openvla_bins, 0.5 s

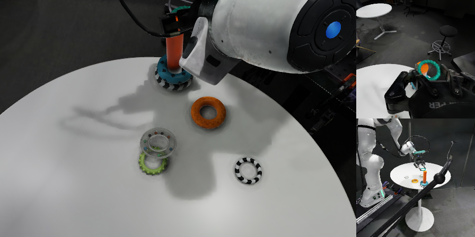R 13 -204 498, -31 -40 86, 93 -32 19, 63. Camera 573, 1 -44 -90

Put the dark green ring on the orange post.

123 121 133 128 129 129 65
